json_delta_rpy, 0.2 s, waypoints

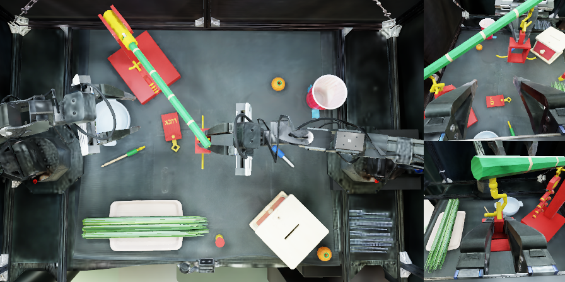R 41 10 304, 0 95 -31, 100 0 0, 12. L 94 155 342, 13 -86 -50, -99 -14 -1, 56. Camera -6 4 1005, 6 -2 -100, 0 -100 2

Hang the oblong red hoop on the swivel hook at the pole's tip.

{"right": {"position": {"x": -2.3, "y": -4.2, "z": -4.1}, "rotation": {"roll": -0.9, "pitch": -0.3, "yaw": -11.3}, "grip": 0.00}, "left": {"position": {"x": 0.5, "y": -0.8, "z": -0.6}, "rotation": {"roll": -0.1, "pitch": -0.1, "yaw": -0.1}}}
